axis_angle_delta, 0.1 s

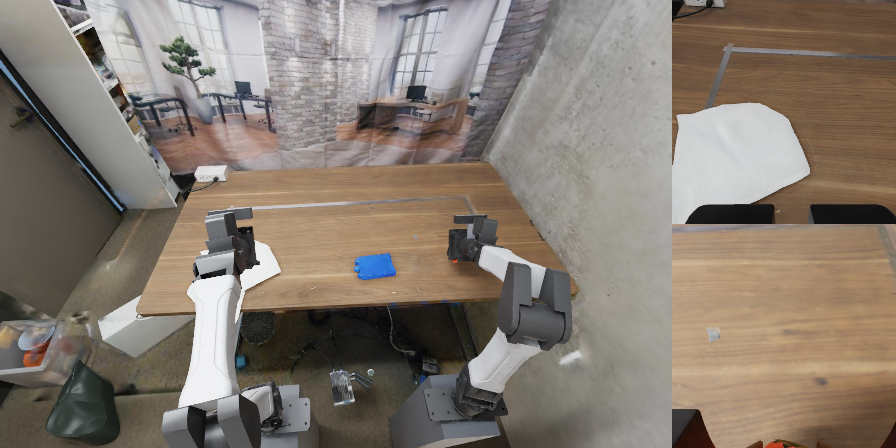R 423 -354 65, 73 -4 -69, -5 -100 0, 37. L 327 295 243, 75 7 -66, 8 -100 -1, 0. Camera -113 77 861, 66 -3 -75, -6 -100 -2

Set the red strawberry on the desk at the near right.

right position: -0.1 0.1 -2.8; rotation: 0.25 -0.19 0.95 2.1; gripper: 0.0
left position: 0.0 0.0 0.0
